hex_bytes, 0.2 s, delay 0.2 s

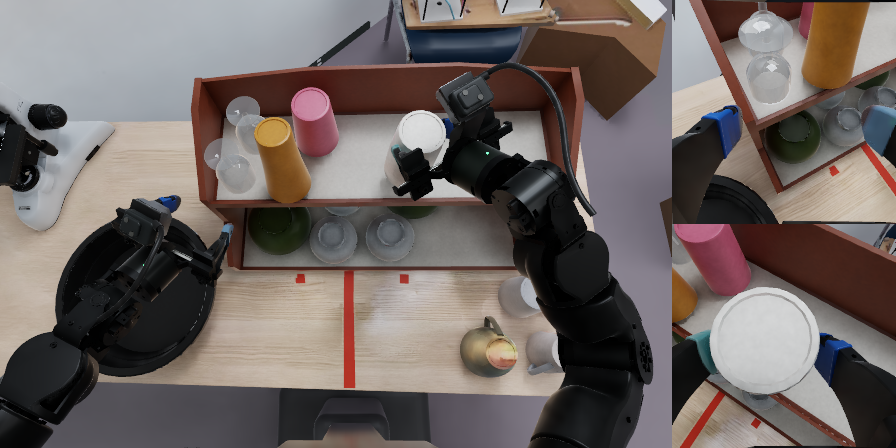R 87 500 264, -40 67 63, 86 3 52, 65. L -227 544 178, 38 50 78, 90 0 -44, 83. Camera 850, -5 96 28, 100 6 0

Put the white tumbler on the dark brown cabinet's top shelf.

8B383B9317D37C981FBDC800800800800800800185
